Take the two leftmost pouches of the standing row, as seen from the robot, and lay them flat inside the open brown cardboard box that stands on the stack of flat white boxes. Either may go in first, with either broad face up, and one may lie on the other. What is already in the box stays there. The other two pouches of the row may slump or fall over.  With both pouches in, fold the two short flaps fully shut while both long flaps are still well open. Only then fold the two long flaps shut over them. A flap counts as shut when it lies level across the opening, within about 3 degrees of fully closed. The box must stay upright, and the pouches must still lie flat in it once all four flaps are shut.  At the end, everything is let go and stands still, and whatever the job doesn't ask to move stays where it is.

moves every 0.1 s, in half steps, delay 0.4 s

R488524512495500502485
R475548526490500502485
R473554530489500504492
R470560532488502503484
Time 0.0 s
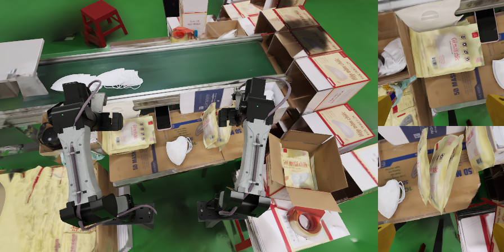C559 R551660357499589546600499503094 L427661350494588546600505503094

R469560534489504504484
R471552531490504502492
R473558531488506503484
R473554531490506502484
R473554530490504502492
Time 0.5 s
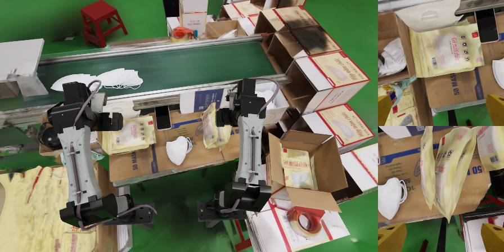C559 R547668361496591541600501505071 L427661350494588546600505503094

R481536518493504501500
R484528517495504502484
R485524518497504501485
R483528519495502502493
R484528515
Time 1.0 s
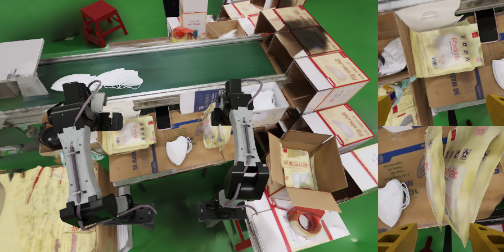C559 R541681368494594533600504505048 L427661350494588546600505503094

R487522514
R488518512497502501500
R489516510
R488518512
R485516513497500501500
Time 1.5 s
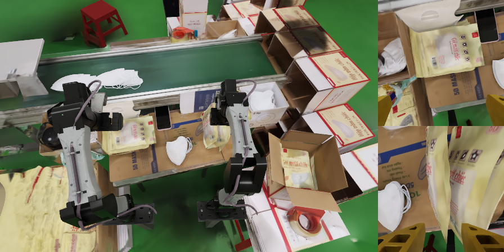C559 R538686371494595529600506504034 L427661350494588546600505503094

R490512508
R492508507
R493500506
R493498506
R493498506
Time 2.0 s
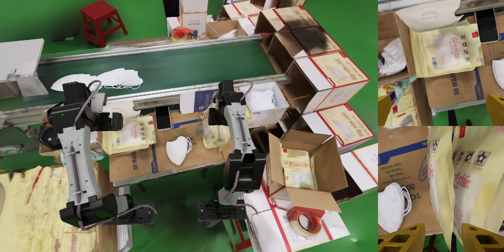C559 R537689372493596527600506504034 L427661350494588546600505503094

R493498506
R495498506
R498498505
R498498504
R498498504
R501498503
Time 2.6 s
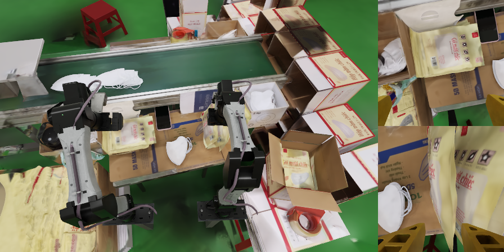C559 R536690373493596526600506504034 L427661350494588546600505503094

R501498503
hold
R500520511
R497538521
R498542510
R497552497492498499500
R496548498
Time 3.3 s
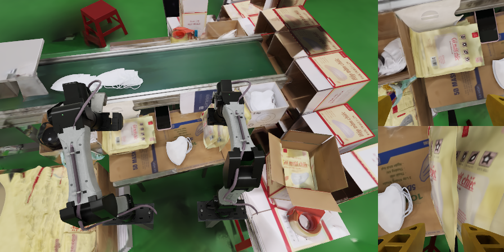C559 R536690374493596528600506503034 L427661350494588546600505503094

R496548498
R498546495494500499500
R500540491494500499500
R500534491494500499500
R500532491494500499500
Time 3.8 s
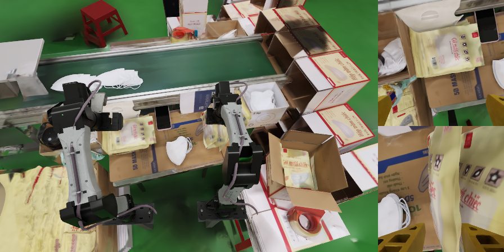C559 R535695378493595530600506504034 L427661350494588546600505503094

R499532493494500499500
R499534493494500499500
R499530493494500499500
R499524488494500499500
R499520487494500499500
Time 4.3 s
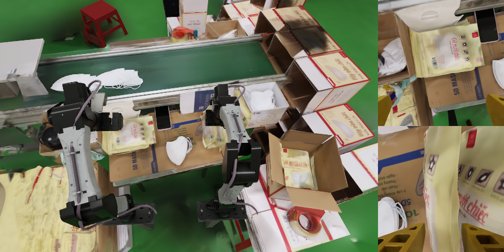C559 R535701379493595530600506504034 L427661350494588546600505503094

R499516487
R500514489
R500514489
R500514489
R500512491
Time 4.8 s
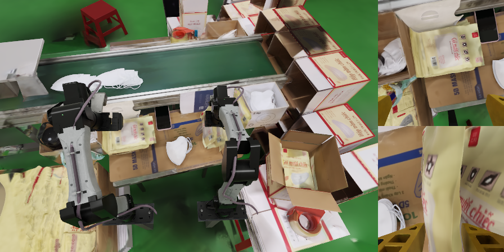C559 R535704380493595529600506504034 L427661350494588546600505503094

R501508494
R502504496
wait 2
R502500501500500500466
R500500500500500500466
R500500500500500500480
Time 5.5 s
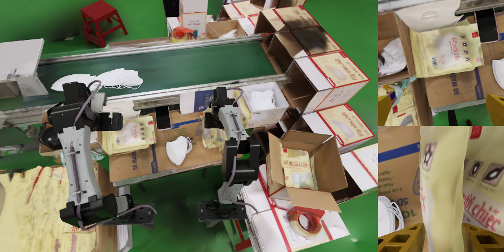C559 R534705378493596527600506504034 L427661350494588546600505503094

R500500500500500500481
R500500500500500500481
R497470501
R496440500
R485394504502500490490
R475360517508500482490
R478344514517504486490
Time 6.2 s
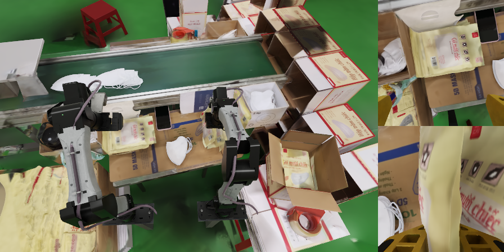C559 R534705378493596527600506504020 L427661350494588546600505503094

R490346507520510494490
R509350491521514496490
R512348483525514498490
R530356472529510493490
R548362462532508488490
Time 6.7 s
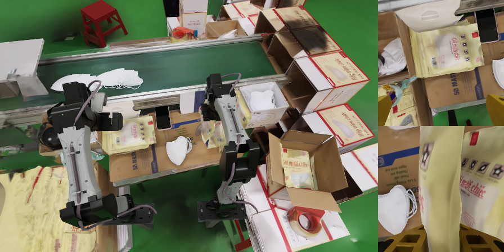C559 R530685376499597525600500506020 L427661350494588546600505503094

R566388455528504482490
R579406452528502477490
R587424449525500474490
R565444459518498480490
R564456455513498477490
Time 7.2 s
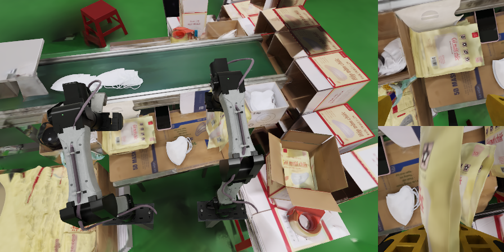C559 R533662372503594533600496500020 L427661350494588546600505503094

R570466453507498475490
R581466447504498471490
R564466455506498476490
R563466452504498476490
R568470447501498474490
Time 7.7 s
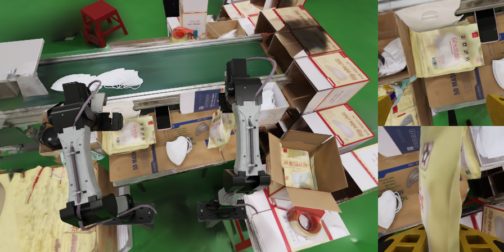C559 R547650365516588545599484496019 L427661350494588546600505503094

R578468443500500471490
R557472451499498478490
R558470449497498477490
R563472447495500476490
R574468439495502472490
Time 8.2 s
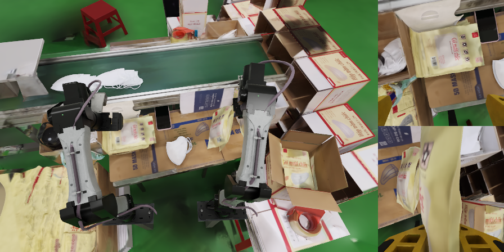C559 R561646358529584545596471493019 L427661350494588546600505503094

R554468448497500477490
R553468445495498476490
R560470446495500476490
R570468442494502473490
R552470453495500476490
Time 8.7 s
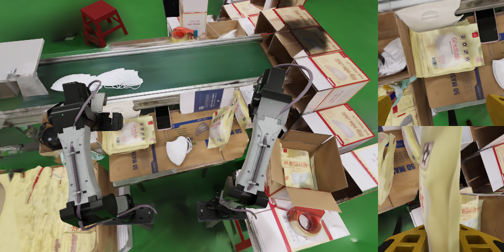C559 R574643350540582541591459491019 L427661350494588546600505503094

R551474451493498477490
R556476449493500477490
R567476440491502476490
R545478454491498481490
R543482454490496482490
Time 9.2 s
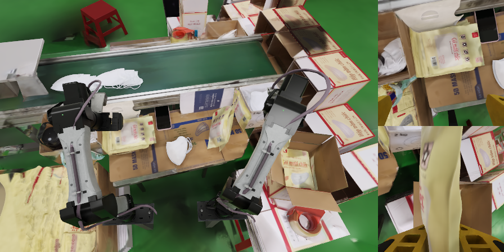C559 R587640342551578536585449490019 L427661350494588546600505503094

R551486451491498481490
R558488445491500481490
R537488457491496485490
R527488464492494488490
R524488471496492489490
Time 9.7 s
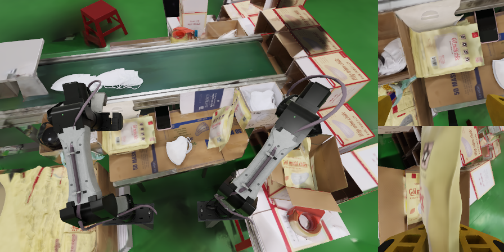C559 R600639333561574529578439489019 L427661350494588546600505503094

R524488471498494490490
R515488476497494492490
R510486483499494493490
R508486486499494493490
R508488488501494494490
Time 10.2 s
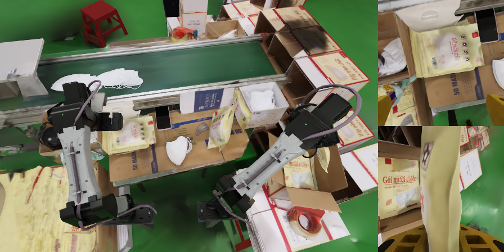C559 R611640325568570521573432490019 L427661350494588546600505503094

R507490490501494494490
R507490490501494494490
R507490490501496494490
R501488492502496495490
R496488494502496496490
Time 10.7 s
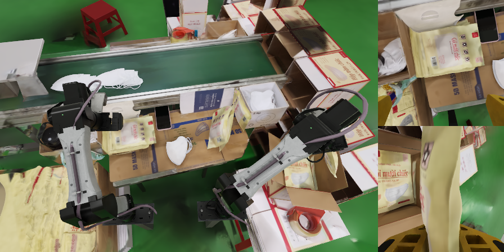C559 R615640322570569519571430492019 L427661350494588546600505503094

R495488498503494497490
R494486499503496497490
R494486499503496497490
R494486499504496495490
R494486499503496497490
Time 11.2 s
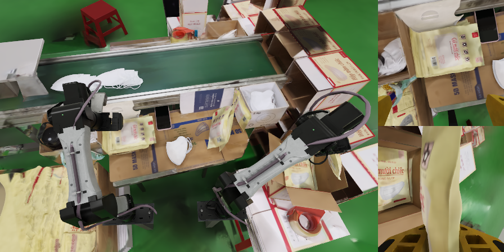C559 R617641320571568518570429493019 L427661350494588546600505503094

R495488498
R495488498
R495488498
R496490498
R498492499
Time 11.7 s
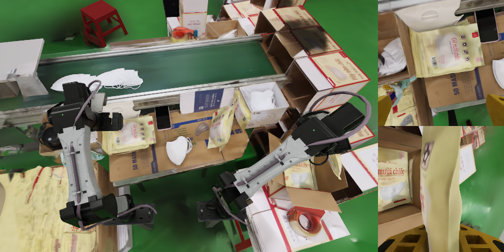C559 R617641320570569520571430494019 L427661350494588546600505503094

R500494500
hold
hold
hold
hold
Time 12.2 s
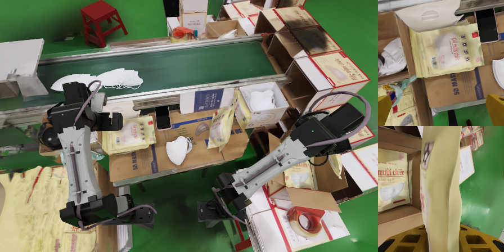C559 R617639320571567521570429494019 L427661350494588546600505503094

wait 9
R504532502
R505562504
R502582505
R498588504
R498584504
R494580504
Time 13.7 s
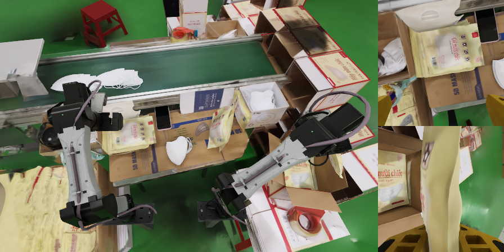C559 R617641321571567521569428493019 L427661350494588546600505503094

R494584504
R496586505
R497582503
R495584502
R497586501
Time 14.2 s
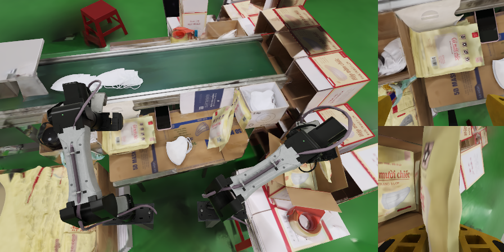C559 R619658322571567521570429494019 L427661350494588546600505503094

R495568498
R495572498
R498576499
R495568496
R494558495
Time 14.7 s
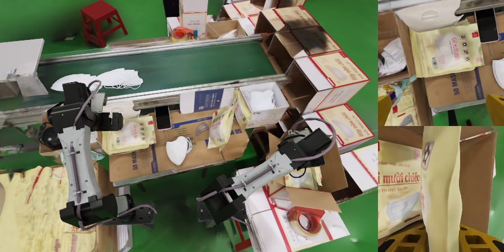C559 R620675323570568521570429494018 L427661350494588546600505503094

R495544496
R495534498502500505516
R491528496501500512516
R486524498502500525525
R480526500505500537513
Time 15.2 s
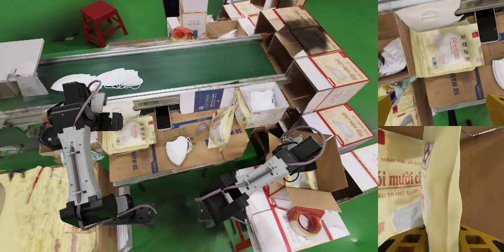C559 R620686323571567521570429494018 L427661350494588546600505503094

R484510510511500538510
R484498515514502537500
R479484517513500530500
R477472518513500524500
R478436519511510514500
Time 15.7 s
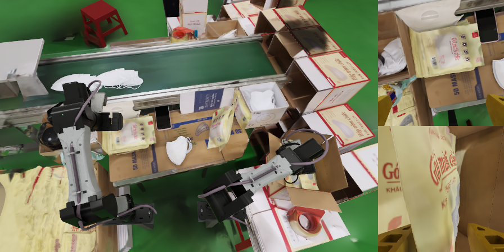C559 R618692321560578519580440495046 L427661350494588546600505503094

R482410520511522509500
R497388527511532505500
R508380532508538506500
R514424522505532502500
R515470511504522500500
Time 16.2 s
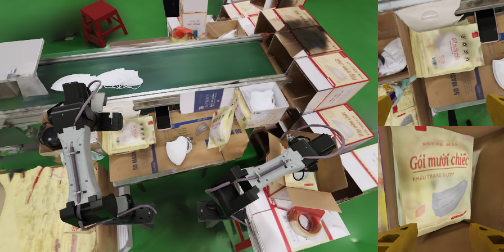C559 R614687322544588520590457492049 L427661350494588546600505503094

R503502497499514502500
R501506498498508504500
hold
hold
hold
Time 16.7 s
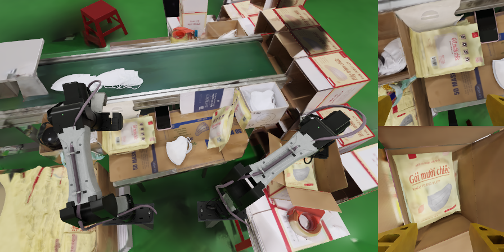C559 R614667327544588518589461475049 L427661350494588546600505503094

hold
hold
hold
hold
R473504516499498506500
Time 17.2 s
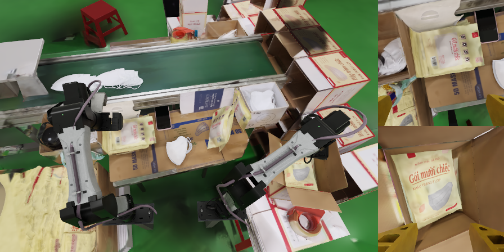C559 R614667327544588517588462472049 L427661350494588546600505503094

R448508532499498513500
R447508535501498513500
R448508538503502512492
R442510540502504514492
R440512541502504516500
R440514541502506516495
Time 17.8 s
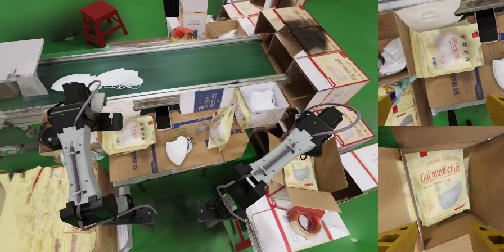C559 R610668330539591516590465475049 L427661350494588546600505503094

R437516542503506519495
R434516545503506519500
R431518546504504520495
R430520547504504520495
R426524548505504524500
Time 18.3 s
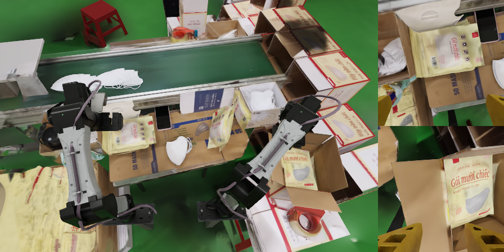C559 R596671339529595515594475478038 L427661350494588546600505503094

R446520533504506520500
R444524532504506521495
R436528535502504521495
R421536543500502524500
R439534532499502522500
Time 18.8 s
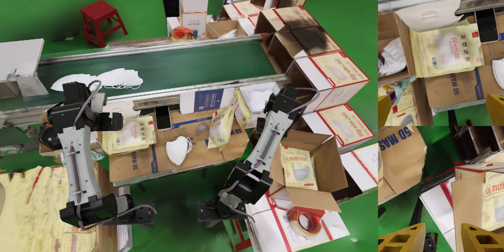C559 R583674348520597515596484479033 L427661350494588546600505503094

R440538530501504522495
R435540537501504522495
R427544540500502524500
R440540530499502522500
R450536523498502519500
